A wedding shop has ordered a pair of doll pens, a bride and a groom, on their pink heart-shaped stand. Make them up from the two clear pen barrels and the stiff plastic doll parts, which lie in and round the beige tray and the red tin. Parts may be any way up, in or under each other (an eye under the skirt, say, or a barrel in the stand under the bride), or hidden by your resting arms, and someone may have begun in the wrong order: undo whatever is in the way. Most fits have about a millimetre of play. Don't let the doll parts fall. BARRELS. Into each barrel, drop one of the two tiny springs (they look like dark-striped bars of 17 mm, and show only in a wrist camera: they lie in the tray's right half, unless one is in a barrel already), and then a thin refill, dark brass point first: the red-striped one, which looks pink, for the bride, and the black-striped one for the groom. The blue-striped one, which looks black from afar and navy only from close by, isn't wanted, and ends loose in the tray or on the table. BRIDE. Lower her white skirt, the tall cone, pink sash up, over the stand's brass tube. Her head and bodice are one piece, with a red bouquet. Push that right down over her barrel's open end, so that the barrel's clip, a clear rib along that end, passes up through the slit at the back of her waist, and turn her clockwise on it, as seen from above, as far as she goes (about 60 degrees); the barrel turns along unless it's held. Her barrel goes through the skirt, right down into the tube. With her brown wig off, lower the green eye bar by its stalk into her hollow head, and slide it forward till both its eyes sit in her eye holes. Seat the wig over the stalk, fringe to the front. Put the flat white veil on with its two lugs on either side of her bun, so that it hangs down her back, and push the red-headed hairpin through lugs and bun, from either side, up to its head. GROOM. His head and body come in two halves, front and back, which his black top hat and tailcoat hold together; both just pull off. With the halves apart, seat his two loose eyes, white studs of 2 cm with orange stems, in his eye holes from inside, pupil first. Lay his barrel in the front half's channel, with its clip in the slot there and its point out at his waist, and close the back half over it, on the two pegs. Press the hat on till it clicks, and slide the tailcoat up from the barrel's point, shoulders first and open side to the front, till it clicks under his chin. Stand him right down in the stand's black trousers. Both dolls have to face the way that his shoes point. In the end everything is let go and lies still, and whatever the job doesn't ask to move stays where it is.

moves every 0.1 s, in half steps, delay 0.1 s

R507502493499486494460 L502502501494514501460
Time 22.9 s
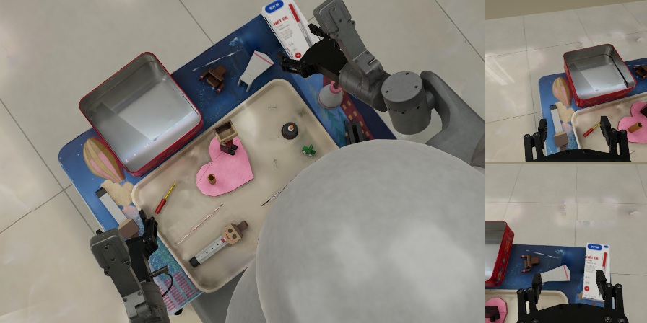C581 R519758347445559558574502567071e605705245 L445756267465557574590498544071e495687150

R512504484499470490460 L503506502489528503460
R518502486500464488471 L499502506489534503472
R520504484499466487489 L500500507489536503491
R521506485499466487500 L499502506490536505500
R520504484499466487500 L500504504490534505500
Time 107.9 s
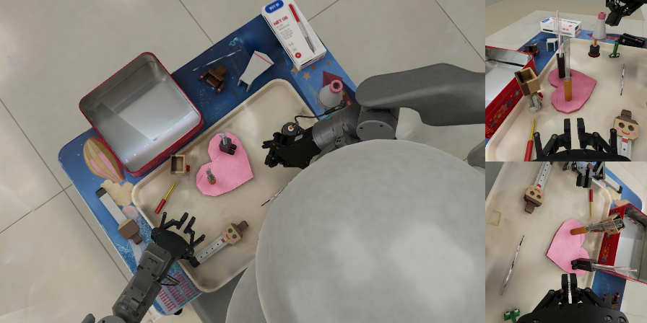C581 R508778296438577483426450546002e620688307 L470795273546535581587500450009e437701188

R486462492475522522500
R482472491473520521500
R476478490472516522500
R468486487470514521500
R462492486468514520500
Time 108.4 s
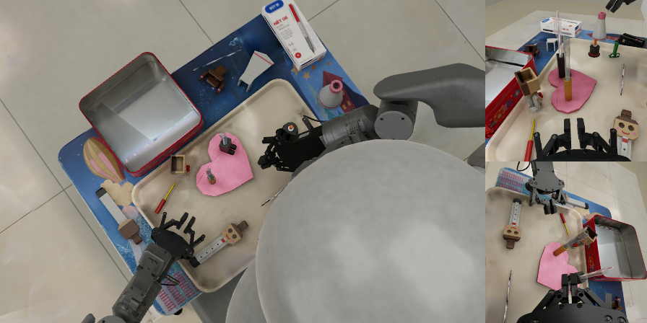C581 R503770294421558479446452570002e623687304 L470795273546535581587500450009e437701188

R457494485468514520500
R457494485468514520500
R457494485467512522500
R459494486467512522500
R457496485468512520500e467546463
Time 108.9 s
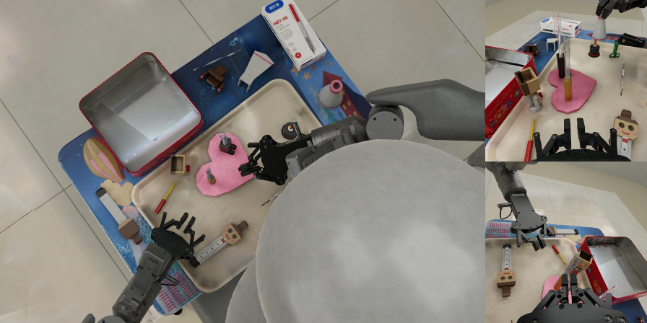C581 R494770290410535475463467587002e617697298 L470795273546535581587500450009e437701188

R457494485468512520500e462546462
R461494487468510520500
R467496489475506517500
R469494493480506513500
R482494496489504507500
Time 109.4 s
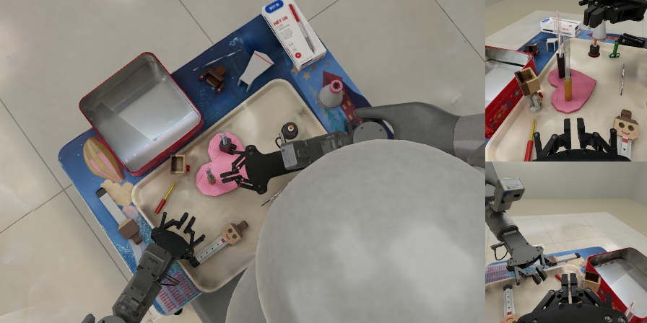C581 R486769286404514476474487596002e608707292 L470795273546535581587500450009e437701188

R484494495491500506500
R482492496489500510500
R479492496486502510500
R480492494486502510500
R480492494487502509500
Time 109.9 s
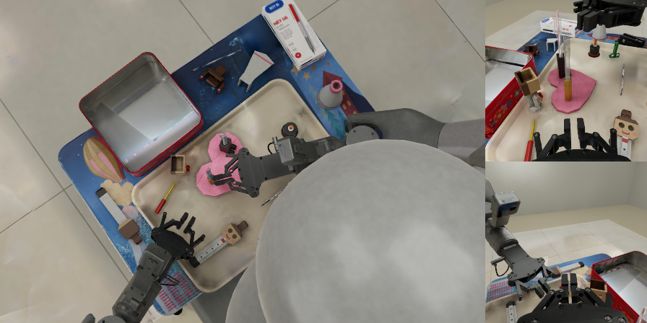C581 R482769285403506476476495597002e603710290 L470795273546535581587500450009e437701188

R483492497491502506500
R489492498
R493492500
R494492501
R496492500
